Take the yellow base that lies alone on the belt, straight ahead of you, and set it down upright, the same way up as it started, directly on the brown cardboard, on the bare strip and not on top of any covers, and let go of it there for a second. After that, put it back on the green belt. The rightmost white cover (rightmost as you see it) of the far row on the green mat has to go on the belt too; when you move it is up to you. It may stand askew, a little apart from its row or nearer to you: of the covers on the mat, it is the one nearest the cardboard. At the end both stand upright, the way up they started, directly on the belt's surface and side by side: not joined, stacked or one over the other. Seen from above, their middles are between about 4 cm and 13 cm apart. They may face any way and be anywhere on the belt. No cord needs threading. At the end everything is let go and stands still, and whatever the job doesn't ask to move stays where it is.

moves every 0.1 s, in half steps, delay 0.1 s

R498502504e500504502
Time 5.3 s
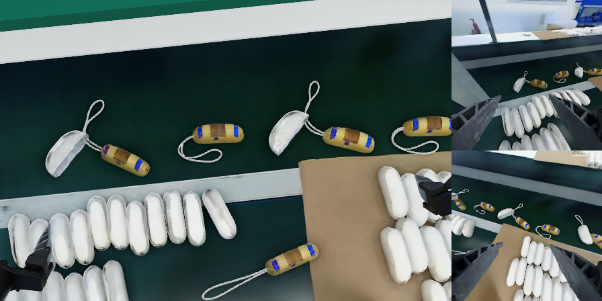C571 R579700313478580556593500536082e634619218 L429703293511558580599499487083e407640168

R491508513502498504500e501512512
R482518527501496508500e502526524
R471528538501492512500e501538538
R456536548503488514500e498548552
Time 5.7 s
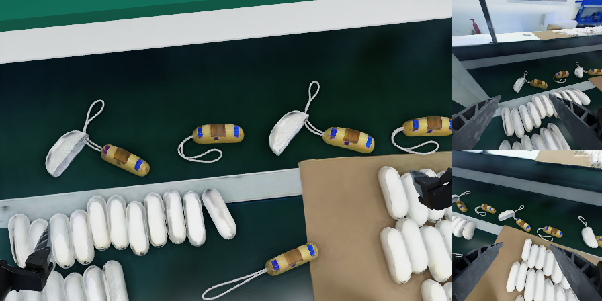C571 R576703318473578556592504539082e634623223 L429703293511558580599499487083e407640168

R443546555503486514500e493556564
R429554558503482516500e483562577
R413558557503476514500e475564586
R401566554503472512500e462564593
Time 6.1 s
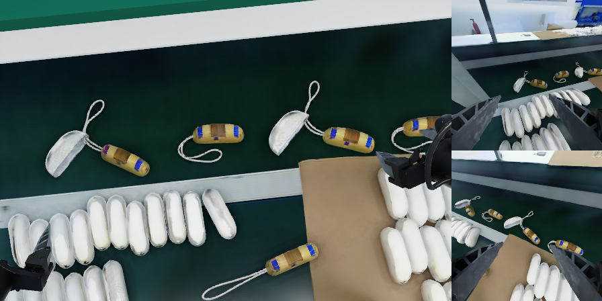C571 R563714329459574553586512550082e631635237 L429703293511558580599499487083e407640168

R387568551503466510500e449562600
R378570544504462504500e435556603
R371566535504458500500e423548604
R367562527504454496500e411538601
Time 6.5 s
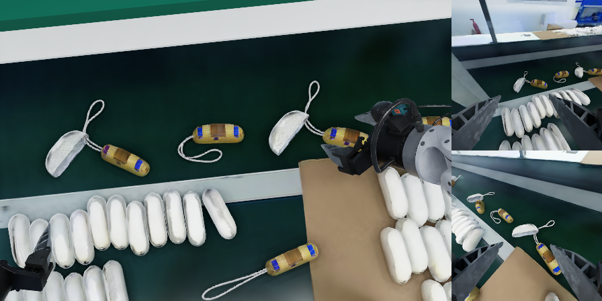C571 R541729337443571541569514571082e619645256 L429703293511558580599499487083e407640168

R372556521507452493500e402528596
R376546516509450489500e396516588
R387538512511450485500e391508577
R398528513514452481500e392500567
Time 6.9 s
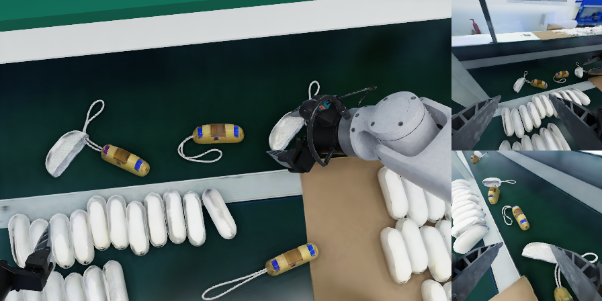C571 R518740340437574524541505591082e600650273 L429703293511558580599499487083e407640168

R411520512514454479500e393494555
R423510514514456479500e398490544
R437502515514462479500e407486534
R448496516512468481500e420486525
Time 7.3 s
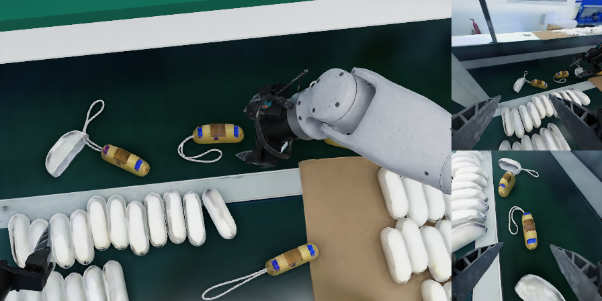C571 R504743342444582513512492599082e582648282 L429703293511558580599499487083e407640168

R459492515509472485500e434488517
R471492512509480489500e451490510
R481494506507490493500e473492506
R492496503e488496503
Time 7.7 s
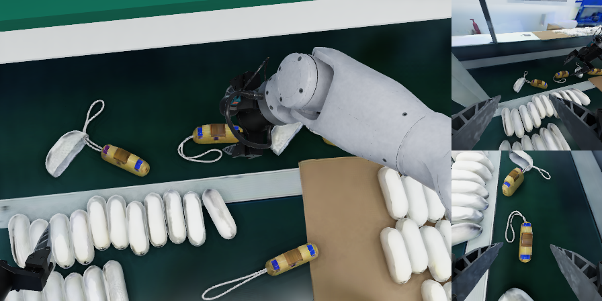C571 R499742345449586510497486599082e571647285 L429703293511558580599499487083e407640168

hold
hold
hold
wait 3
R496512500500500500464
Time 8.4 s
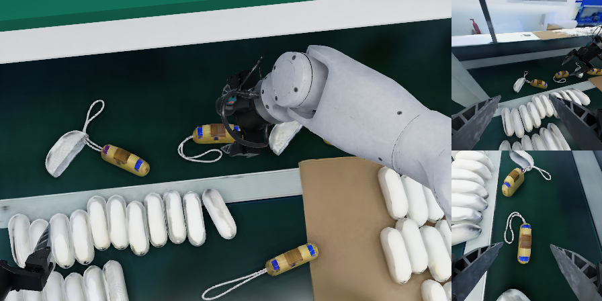C571 R498742345450586510496486599082e570647285 L429703293511558580599499487083e407640168

R490522499500500500464
R486530495498500500478
R486530495
R490532497
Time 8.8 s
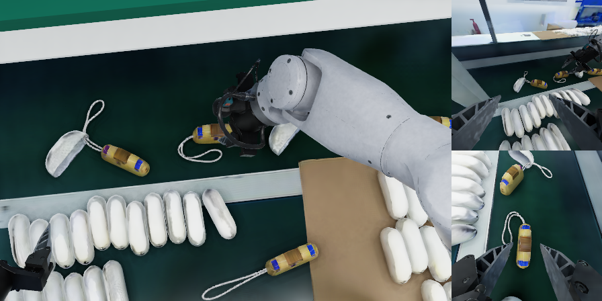C571 R496746345450586510496486599047e566650284 L429703293511558580599499487083e407640168

R496534498
R498534498
R500528498
R498520496
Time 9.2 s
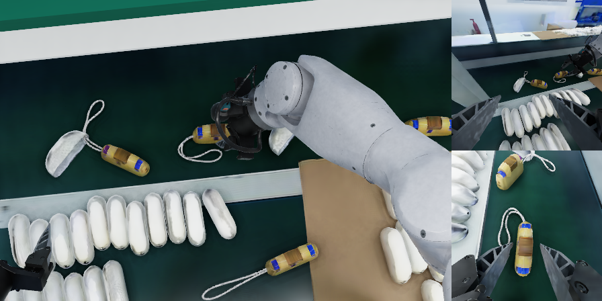C571 R496752346450586510497486599047e561654283 L429703293511558580599499487083e407640168

R498516496
R498510498500500500460
R500506498500500500460
R500504498500500500469
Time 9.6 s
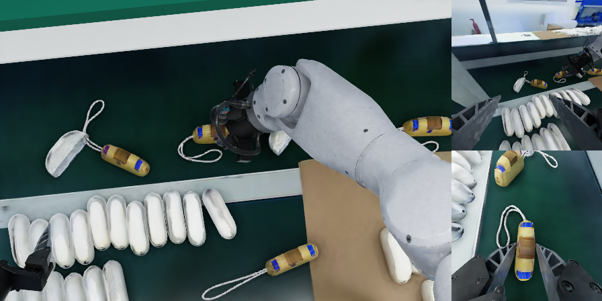C571 R496753346450586510497486599023e559656282 L429703293511558580599499487083e407640168

R500504498500500500478
R502504498500500500478
R502504498500500500478
R500492498
R500478498
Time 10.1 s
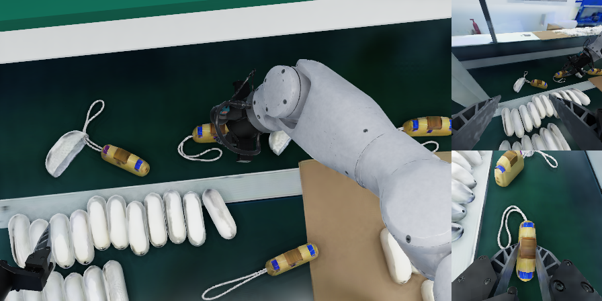C571 R496753345450586510496486599023e561654283 L429703293511558580599499487083e407640168

R508458497
R520442500
R528442498
R530448497
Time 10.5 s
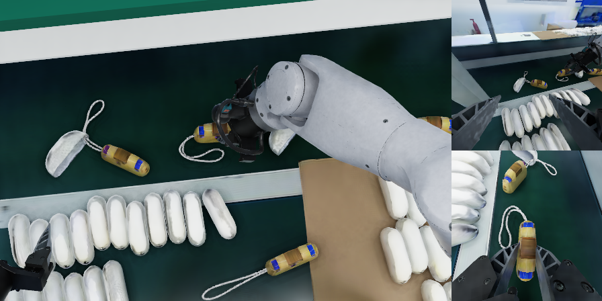C571 R498744343450586510496486599023e569648285 L429703293511558580599499487083e407640168

R520470500
R508488505
R500496502
R500498502
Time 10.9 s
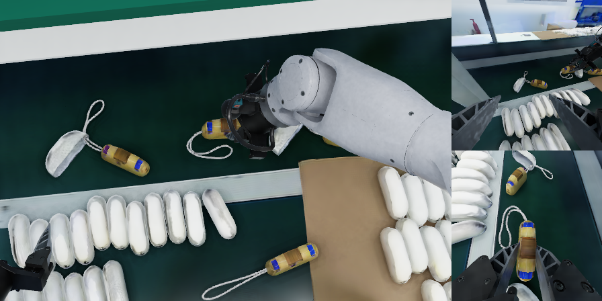C571 R500741343450586510496486599023e574645285 L429703293511558580599499487083e407640168

hold
R500498504
hold
hold
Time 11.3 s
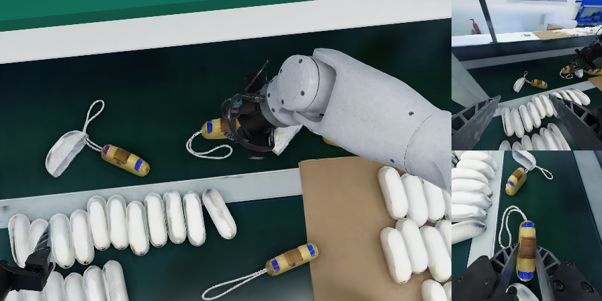C571 R500741343450586510496486599023e575644285 L429703293511558580599499487083e407640168

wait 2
R504498498e504496500
R514494497502502502490e518484502
R533494493502508504490e534466501
R559494485502514504490e548452498
R584496475498522504490e561440493
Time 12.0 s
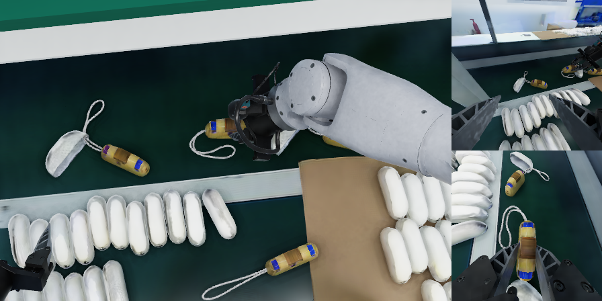C571 R505740342447584514503485599023e580639285 L429703293511558580599499487083e407640168

R609500467494532503490e569434486
R632506459492542503490e572434478
R645508448488550501490e573436470
R648510438486556499490e569440466
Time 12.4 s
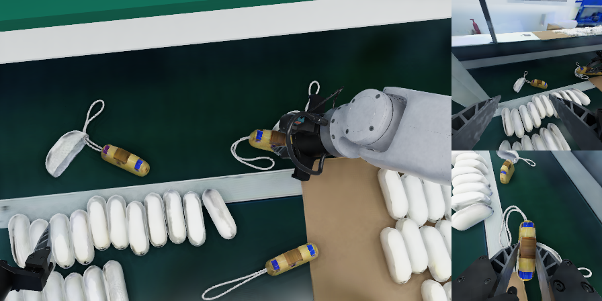C571 R529741334450583525533492594023e593627281 L429703293511558580599499487083e407640168

R638510431486558499490e563450463
R620510430486552499490e553460464
R591506440488540499490e541472469
R556502461492524499490e524482480
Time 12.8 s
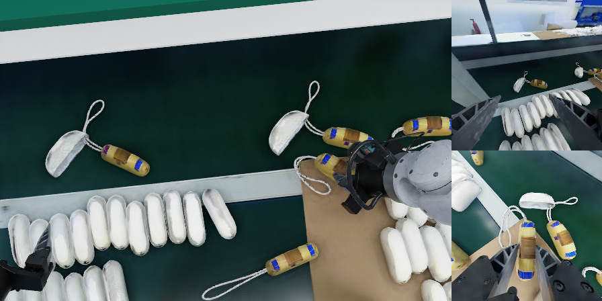C571 R554743321462586534566499575023e603619275 L429703293511558580599499487083e407640168

R521500484498510500490e511492491
R504500496
hold
hold
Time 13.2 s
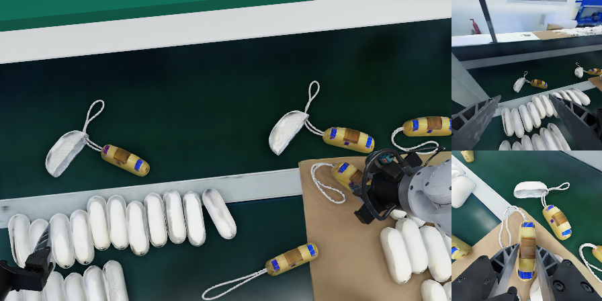C571 R557743319464586535569500572023e605617274 L429703293511558580599499487083e407640168

hold
R500506498
R500512498
R500514500
R498514500
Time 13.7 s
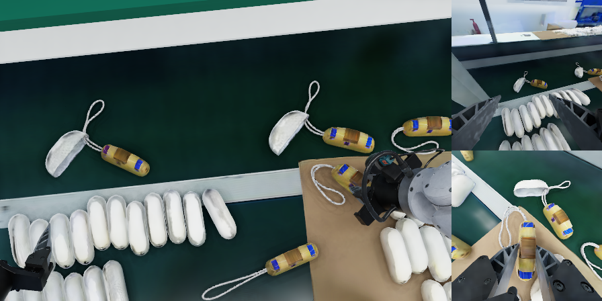C571 R557745319464586535569500572023e605618274 L429703293511558580599499487083e407640168

R498512500
R500512500
R500510502
R498510500
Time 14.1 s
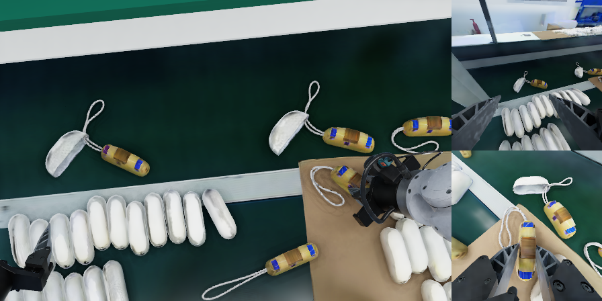C571 R557747319464586535569500572023e605620275 L429703293511558580599499487083e407640168

R496510500
R498510500
R500508500
R500508500
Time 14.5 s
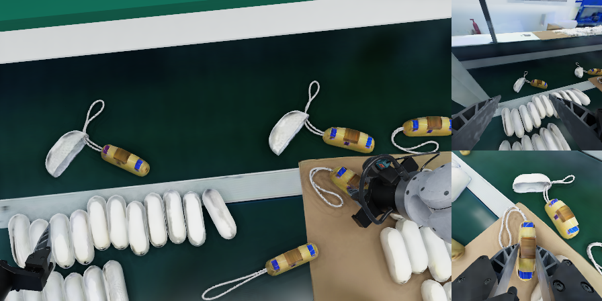C571 R557749319464586535569500572023e604622275 L429703293511558580599499487083e407640168

R498510502
R498510502
R498510500
R498510500
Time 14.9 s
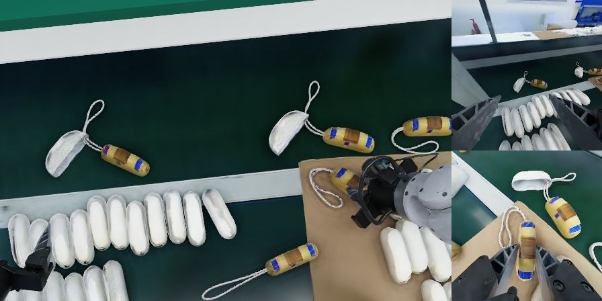C571 R557750319464586535569500572023e603623276 L429703293511558580599499487083e407640168

R498506500
R498502500498500500523
R500502498498500500523
R498502500500500500518
